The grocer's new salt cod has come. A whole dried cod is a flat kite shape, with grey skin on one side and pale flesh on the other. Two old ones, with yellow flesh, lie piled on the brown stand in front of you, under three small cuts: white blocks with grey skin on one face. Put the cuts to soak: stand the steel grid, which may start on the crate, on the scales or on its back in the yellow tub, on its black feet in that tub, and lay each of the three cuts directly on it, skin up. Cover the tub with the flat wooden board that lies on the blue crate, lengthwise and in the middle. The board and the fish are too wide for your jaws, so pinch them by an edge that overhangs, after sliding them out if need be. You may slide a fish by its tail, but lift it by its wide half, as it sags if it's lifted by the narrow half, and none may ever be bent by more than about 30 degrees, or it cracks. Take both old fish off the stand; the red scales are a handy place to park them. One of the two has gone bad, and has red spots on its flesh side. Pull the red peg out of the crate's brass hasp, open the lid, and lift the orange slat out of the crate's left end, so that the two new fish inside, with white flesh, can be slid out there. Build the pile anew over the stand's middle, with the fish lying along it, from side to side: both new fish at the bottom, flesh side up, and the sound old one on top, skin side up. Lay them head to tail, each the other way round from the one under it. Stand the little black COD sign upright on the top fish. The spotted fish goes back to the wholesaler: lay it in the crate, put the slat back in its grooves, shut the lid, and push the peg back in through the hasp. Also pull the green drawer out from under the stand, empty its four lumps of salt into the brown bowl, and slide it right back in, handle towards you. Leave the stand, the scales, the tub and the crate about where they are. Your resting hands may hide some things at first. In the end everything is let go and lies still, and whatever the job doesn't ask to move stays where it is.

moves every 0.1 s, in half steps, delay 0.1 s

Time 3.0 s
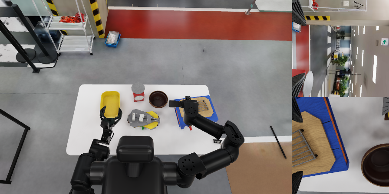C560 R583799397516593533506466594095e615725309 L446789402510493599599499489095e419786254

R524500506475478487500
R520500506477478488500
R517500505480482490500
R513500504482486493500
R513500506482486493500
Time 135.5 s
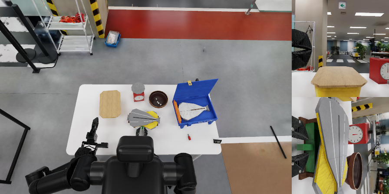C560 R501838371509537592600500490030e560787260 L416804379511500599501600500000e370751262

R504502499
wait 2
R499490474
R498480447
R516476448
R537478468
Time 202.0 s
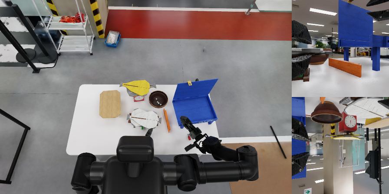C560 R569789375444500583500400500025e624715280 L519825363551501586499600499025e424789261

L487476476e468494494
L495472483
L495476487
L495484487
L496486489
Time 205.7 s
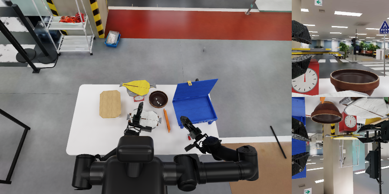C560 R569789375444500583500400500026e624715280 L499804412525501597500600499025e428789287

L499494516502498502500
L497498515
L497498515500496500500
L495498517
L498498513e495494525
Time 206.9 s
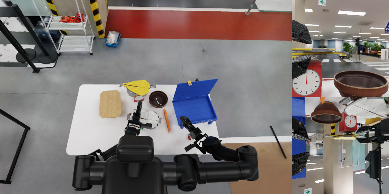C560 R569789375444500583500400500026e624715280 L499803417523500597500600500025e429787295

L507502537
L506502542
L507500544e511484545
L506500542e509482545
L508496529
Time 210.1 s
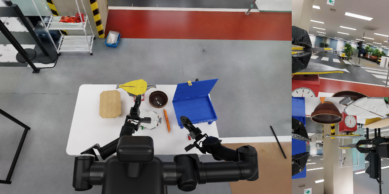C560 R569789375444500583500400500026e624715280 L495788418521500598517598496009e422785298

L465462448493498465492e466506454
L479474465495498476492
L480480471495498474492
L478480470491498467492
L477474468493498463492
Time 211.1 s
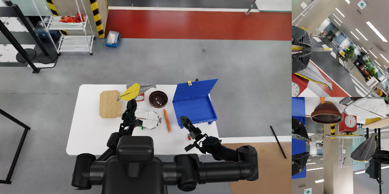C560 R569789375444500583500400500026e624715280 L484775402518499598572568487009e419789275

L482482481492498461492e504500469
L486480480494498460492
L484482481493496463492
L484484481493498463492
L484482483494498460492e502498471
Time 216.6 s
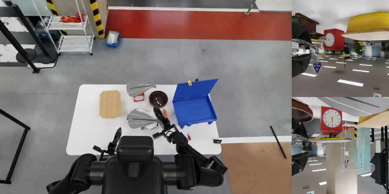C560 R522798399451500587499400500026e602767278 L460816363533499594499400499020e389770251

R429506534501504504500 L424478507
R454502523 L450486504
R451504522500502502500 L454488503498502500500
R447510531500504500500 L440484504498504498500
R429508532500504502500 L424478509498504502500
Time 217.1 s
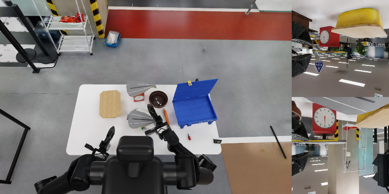C560 R508801406455500589499400500026e589776283 L445810364537499593499400499020e377759254

R451504522 L450488506
R451504522 L478498502e490486502
R445510531500504500500 L493506497e501500496
R433508532 L492506500
R449502520 L492506502
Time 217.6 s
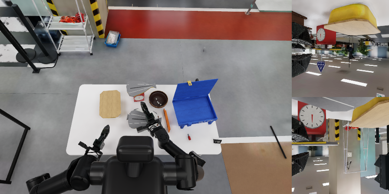C560 R494803413457500590500400500026e576781289 L440808364539499592499400499020e372752256

R463502518500502500500 L492506502
R465504519 L492508502
R462504516500502502500 L496504501
R470502514 L496502501
R476502511 L498502500
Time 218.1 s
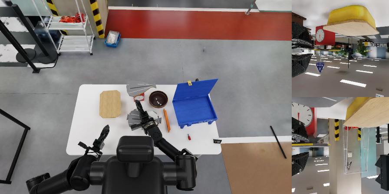C560 R486805417458500591500400500026e567783293 L439808365538500593500400500020e372752256

R480498510
R484498509502502500500
R483498507
R483500505e491496518
R483498507e494494520
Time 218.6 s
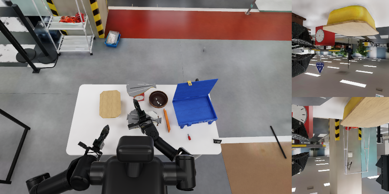C560 R482806418459500591500400500026e563784296 L439808365538500593500400500020e372752256

R487498505
R495498503
hold
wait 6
R494502511500502500500
R488504523
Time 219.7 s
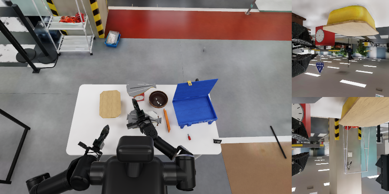C560 R481805419459500591500400499026e561783298 L439808365538500593500400500020e372752256

R480502534500502500500
R478500541500504500500
R478498543
R480496543e476480545
R491498528e495482536
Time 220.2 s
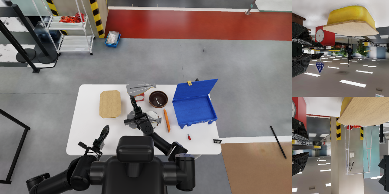C560 R476807428462500592500400500026e554781304 L439808365538500593500400500020e372752256

R492494512
R495500505
R499500504500500500474
R498498502500498500474
R500500500500498500482
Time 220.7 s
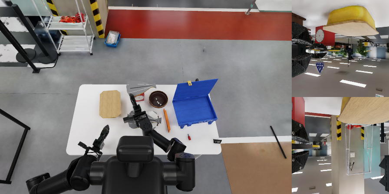C560 R475806431461500592500400500009e553779309 L439808365538500593500400500020e372752256

R502502500500500500492
R502502500500500500492
R502500500500500500492
R502470500
R502440500
R500448500
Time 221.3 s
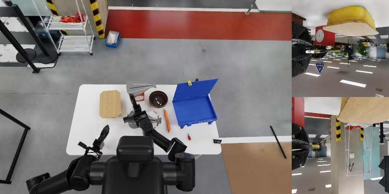C560 R475802431461501592499400501009e554779309 L439808365538500593500400500020e372752256

R500476502e510494510
R502496502e506494509
R498494500
R498492500
R500494502
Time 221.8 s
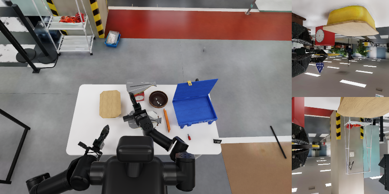C560 R475799431461500592500400500009e556778310 L439808365538500593500400500020e372752256

R500496502
hold
hold
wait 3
R516502476
R531504453
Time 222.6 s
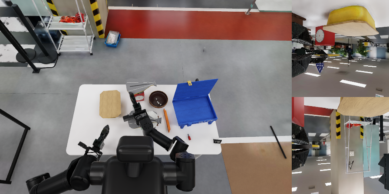C560 R476798430461499592500400499009e559779308 L439808365538500593500400500020e372752256

R543512438
R542512435
R542512435
R526510456
R528510456
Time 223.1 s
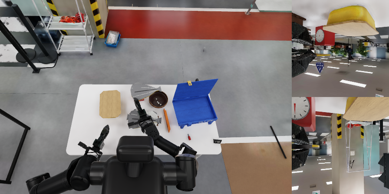C560 R486800416461500592500400500009e571781298 L439808365538500593500400500020e372752256

R534504444
R542510435
R528508456
R530508457
R539504449
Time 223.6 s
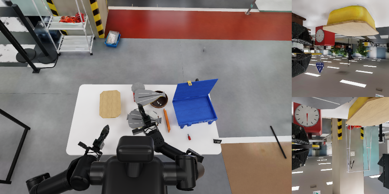C560 R494800405461499592500400499009e580780290 L439808365538500593500400500020e372752256

R547510440
R531506459
R538506466
R552504463
R562512455
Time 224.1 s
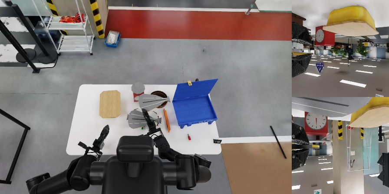C560 R505802394461499592500400499009e589776282 L439808365538500593500400500020e372752256

R538508468
R545508479
R560504482
R576510481
R548506486
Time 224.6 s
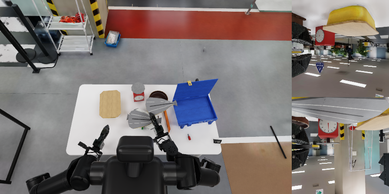C560 R517803388461499592501400499009e599770276 L439808365538500593500400500020e372752256

R549508488
R559506488
R577510489
R552506494
R552508494
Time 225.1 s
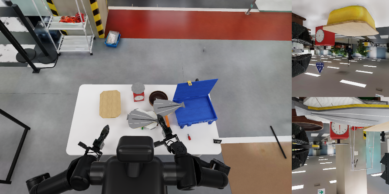C560 R531805386461499592501400499009e608761273 L439808365538500593500400500020e372752256

R561508490
R577512489
R551508492
R549510492
R561510490
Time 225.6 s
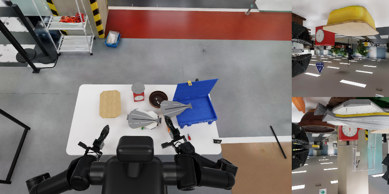C560 R545806383461499592501400499009e614752273 L439808365538500593500400500020e372752256

R578514491
R550510494
R532534496
R526556495
R520548496
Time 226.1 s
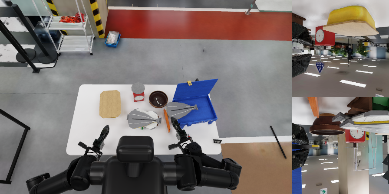C560 R557811382461499592500400499009e616748272 L439808365538500593500400500020e372752256

R505536497e484526491
R498534498e482530491
R500528500496502501518
R500512500498502500518
R498500500500500502515
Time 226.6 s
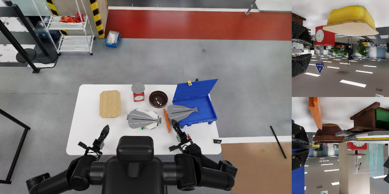C560 R559819382461500592500400500019e613754272 L439808365538500593500400500020e372752256

R498502500500500500507
hold
R500504498
hold
hold
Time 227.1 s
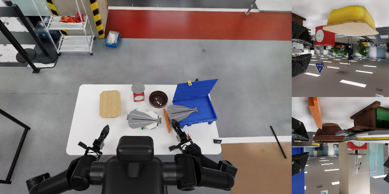C560 R559819382461500592500400500026e613753271 L439808365538500593500400500020e372752256

R509500476
R518498458
R520502455
R519472462
R519444462
R511458475
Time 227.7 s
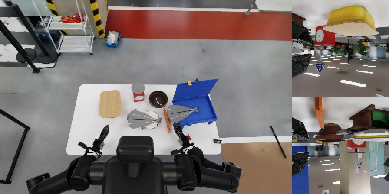C560 R563813372462500592500400500026e616747269 L439808365538500593500400500020e372752256

R502488489
hold
hold
hold
R498500500495504507500
R493502504489510514500
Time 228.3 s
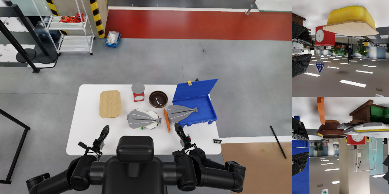C560 R563811371462501593502400501026e619742269 L439808365538500593500400500020e372752256

R484504503484514524493
R480502504483516528493
R476504505482518530489
R477502507482518530492
R476502505482518530491
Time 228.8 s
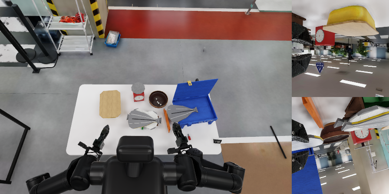C560 R560813372475508596523404514018e618744268 L439808365538500593500400500020e372752256

R479500506481518528494
R477500507482518530494
R477498509483518530500
R480500510483518530500
R482498512485520529500
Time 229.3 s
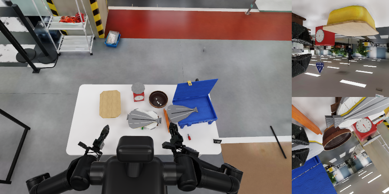C560 R556814374487520597550417524007e615749265 L439808365538500593500400500020e372752256

R482496514487522529500
R482496514488524531500
R483494518490524531494
R486492521491524528494
R486492521491526528500
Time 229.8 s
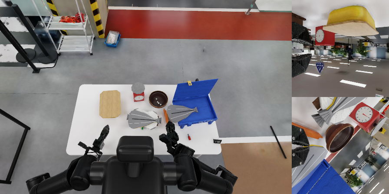C560 R552815377502532595576438520000e607760262 L439808365538500593500400500020e372752256

R486490521492528530500e442560485
R486490523494528530500e434562487
R488492523494528530500
R488492523495530527500
R488490523497530527500
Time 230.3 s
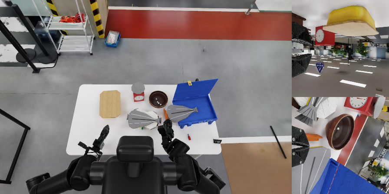C560 R550815382516542589591460502000e592773260 L439808365538500593500400500020e372752256

R486494523498530529500
R490496522497532527500
R488496521497532525500
R486496521497532527500
R486498521499532527500
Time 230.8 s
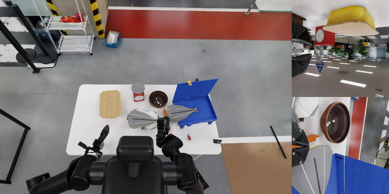C560 R547814386528549583596479480000e574783262 L439808365538500593500400500020e372752256

R488498521499532525500
R486500521499532525500
R488500521499534525500e451510542
R507520517500522518500e504502532
R530534518501508506500
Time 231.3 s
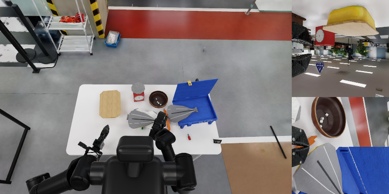C560 R545815390539557572589499454000e558788268 L439808365538500593500400500020e372752256

R555528511
R563512510e558490507
R570500513e567486511
R576498515
R574498514
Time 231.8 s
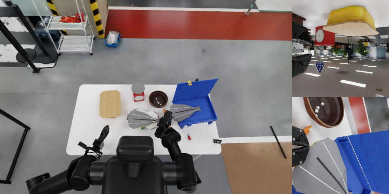C560 R559818394539558572588501452000e569786271 L439808365538500593500400500020e372752256

R574500512
R571502510
R571502510
R546502505
R506488499
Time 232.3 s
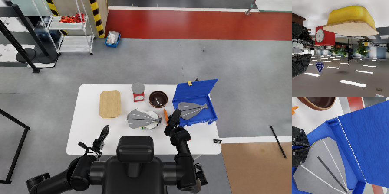C560 R574818397540557572587500451000e576784271 L439808365538500593500400500020e372752256

R472476493
R458452496
R457438498
R472456503e497500517
R487482505e504498507
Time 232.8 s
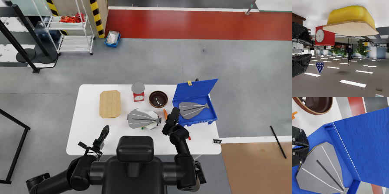C560 R568810395540558571587499451000e575784273 L439808365538500593500400500020e372752256

hold
hold
hold
R491508498500492500514
R483514495500484500508
R475524489498474500512
